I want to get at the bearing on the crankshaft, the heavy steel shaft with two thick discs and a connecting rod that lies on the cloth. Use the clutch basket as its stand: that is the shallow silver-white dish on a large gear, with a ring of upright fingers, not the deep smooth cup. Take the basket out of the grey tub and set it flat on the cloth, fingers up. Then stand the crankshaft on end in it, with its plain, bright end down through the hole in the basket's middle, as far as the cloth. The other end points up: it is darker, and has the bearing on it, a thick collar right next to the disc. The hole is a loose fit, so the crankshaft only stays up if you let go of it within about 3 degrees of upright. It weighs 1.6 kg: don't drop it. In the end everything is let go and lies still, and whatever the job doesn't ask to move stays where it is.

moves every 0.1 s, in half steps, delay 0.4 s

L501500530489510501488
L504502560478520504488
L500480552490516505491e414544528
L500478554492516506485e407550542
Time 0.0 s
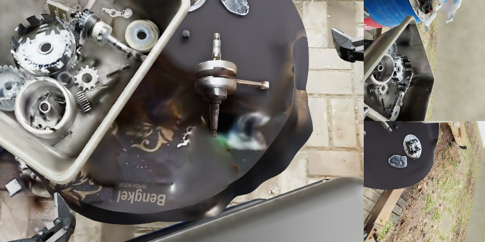C577 R566655327455557569583499555107e593652218 L442659259482528594598499519107e469615129

L504496562477522506487
L498480554490514505490
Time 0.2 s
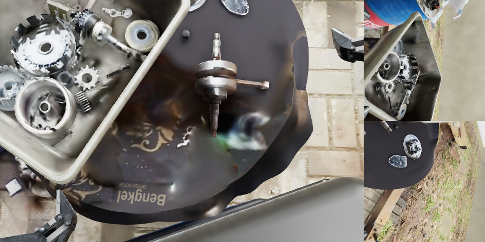C577 R566655327455557569583499555107e593652218 L442662262486536592599500515101e466618130

L494474559494514506485
L502500561480520504488
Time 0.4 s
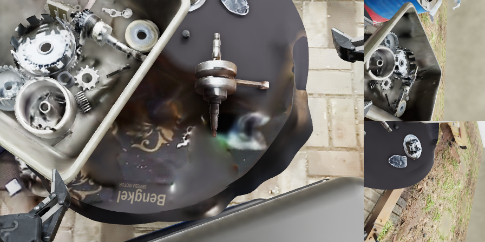C577 R566655327455557569583499555107e593652218 L443660267491540591600501509094e457624134

L495482557492514506491
L494488559492514506487
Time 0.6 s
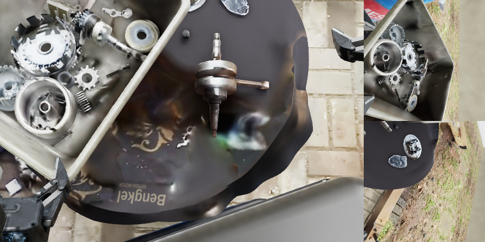C577 R566655327455557569583499555107e593652218 L443661272497547588600502502084e449631141

L504516562480520502489e427530628
L495500555491514503493e438514598
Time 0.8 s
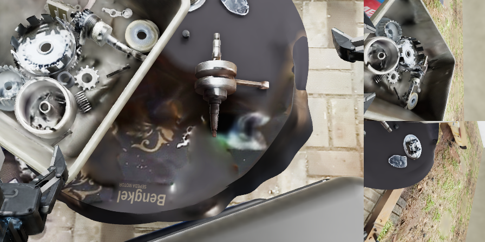C577 R566655327455557569583499555107e593652218 L444662276502553585600503496076e444636149

L492506554490512505490
L503526558480518504491
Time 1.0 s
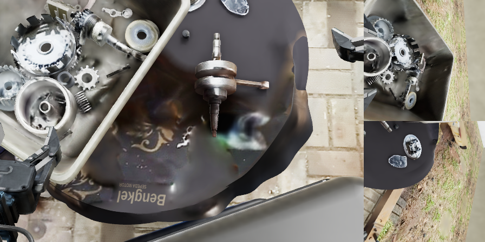C577 R566655327455557569583499555107e593652218 L444661282505556583600504491069e438642160

L500516552484514503493
L499514552486514504489
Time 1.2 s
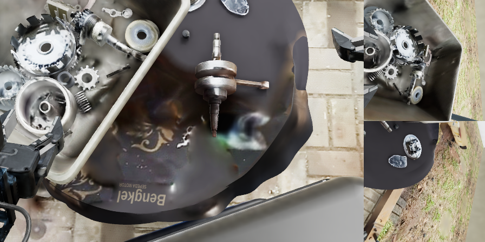C577 R566655327455557569583499555107e593652218 L445662287510561578599504484061e432645171

L504526549484516503491e446468580
L499524550486514504494e445462575
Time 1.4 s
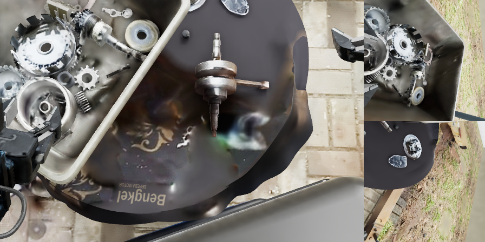C577 R566655327455557569583499555107e593652218 L445665291513566574598504479056e427645179

L492512531492508504500
L497510524493508502491
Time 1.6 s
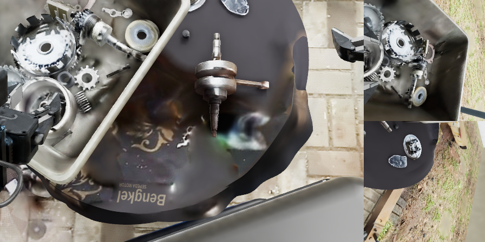C577 R566655327455557569583499555107e593652218 L445667297516570569596504474051e423645189

L501514523491508501491
L499512525491506501494
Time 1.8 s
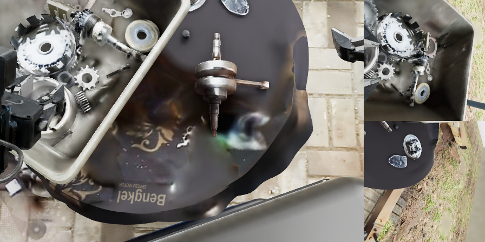C577 R566655327455557569583499555107e593652218 L446669301520574564595502468044e419642196

L498510520493506502500e475472532
L497508516495504503500e473470525
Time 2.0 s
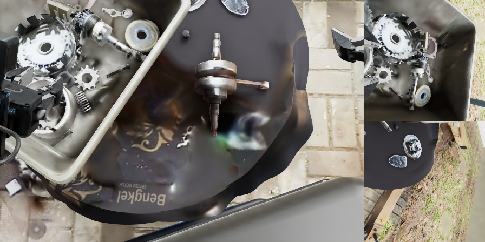C577 R566655327455557569583499555107e593652218 L445671304521576562594502465042e416640201

L493508515495504503500
L497508516496504501500
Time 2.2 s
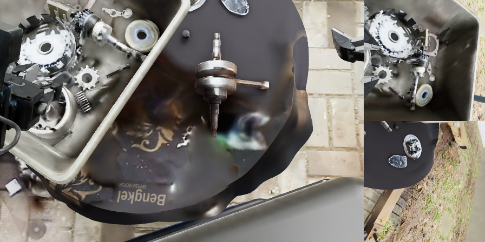C577 R566655327455557569583499555107e593652218 L446672306522578558593501463036e414638204

L498508514496504501500
L498506512496504501500
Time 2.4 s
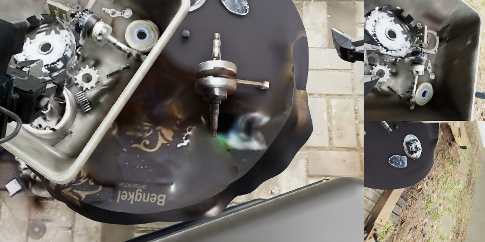C577 R566655327455557569583499555107e593652218 L446673308523579556592501461035e412636207

L498504508e486482512
L497502503e488484505
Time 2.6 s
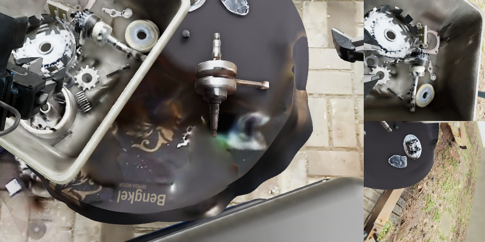C577 R566655327455557569583499555107e593652218 L446674309524580554591500459035e411634210

L492502500
hold
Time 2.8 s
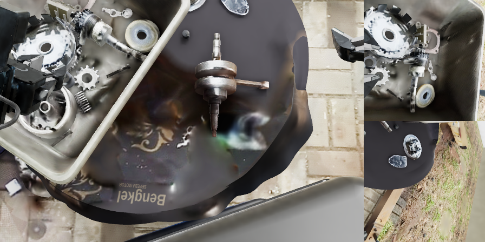C577 R566655327455557569583499555107e593652218 L446675310525581553591500458035e410633211

hold
hold
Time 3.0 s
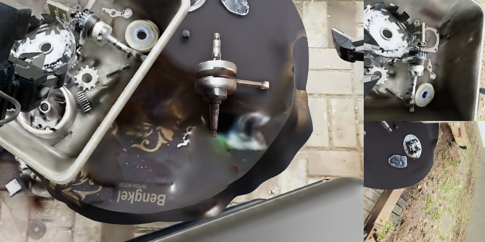C577 R566655327455557569583499555107e593652218 L446675311525581552590499457035e409631212

hold
hold
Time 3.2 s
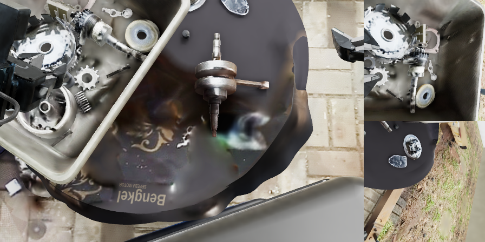C577 R566655327455557569583499555107e593652218 L446675311525582552590500457035e409631212

hold
L505520518
L510540535
L516550536
L517550534
L514544528
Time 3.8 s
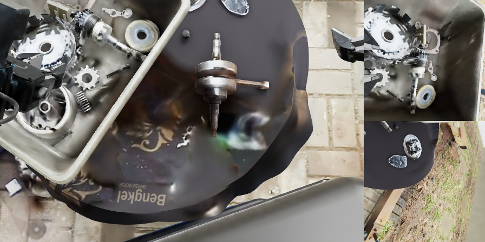C577 R566655327455557569583499555107e593652218 L445676312524582552591500458035e409631213

L514538521
L512528514e506500514
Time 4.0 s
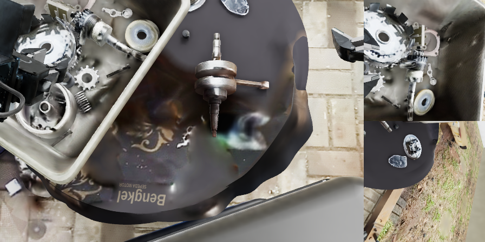C577 R566655327455557569583499555107e593652218 L446680315524582553591500458035e410631215

L509520511
L505510506499502502465
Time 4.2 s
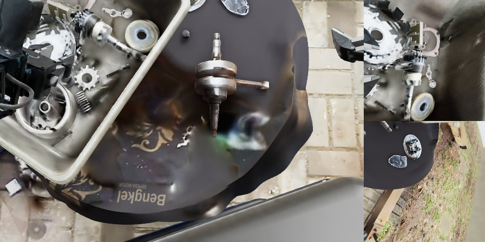C577 R566655327455557569583499555107e593652218 L447685319524582552591500458035e412632217

L501502503500502500465
L506500502500502500477
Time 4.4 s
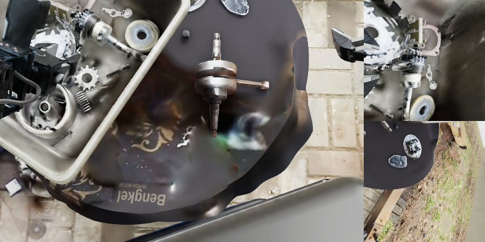C577 R566655327455557569583499555107e593652218 L448688321525582552591500458035e413633219

hold
hold
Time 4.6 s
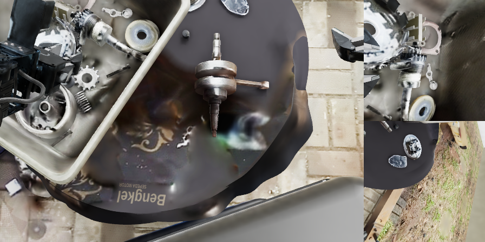C577 R566655327455557569583499555107e593652218 L449690321524582552591500458029e413632220

hold
L496480501
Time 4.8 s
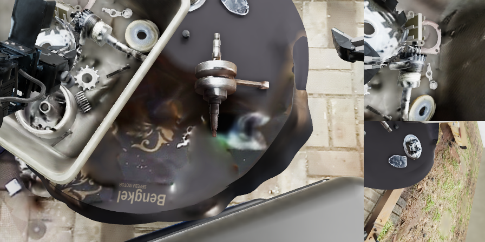C577 R566655327455557569583499555107e593652218 L449690322525582552590500457006e413632220

L491462501
L491434503
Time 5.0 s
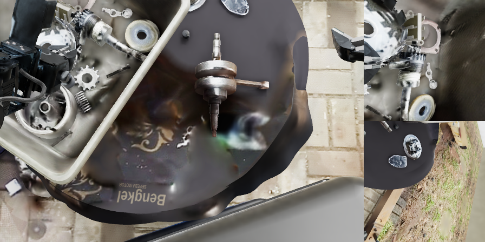C577 R566655327455557569583499555107e593652218 L449690322525582552590500457005e413632220

L491412510
L501392511506500500496
L507386504506498500496
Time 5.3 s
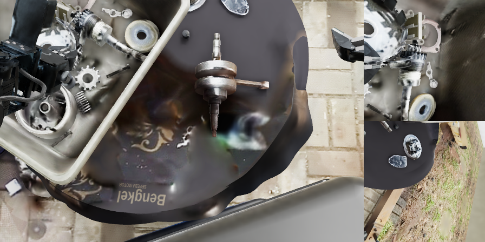C577 R566655327455557569583499555107e593652218 L449689321525583550590499456005e413632221

L521382500507500498496
L528384498509500499496e492470533
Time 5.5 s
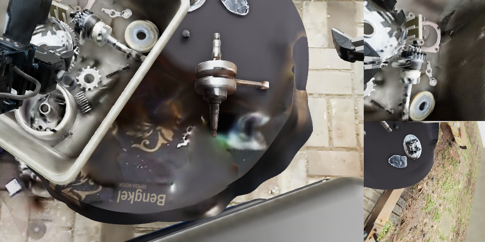C577 R566655327455557569583499555107e593652218 L449684320525583549590498456005e412630221

L515424505509500499496e483468520
L495464509
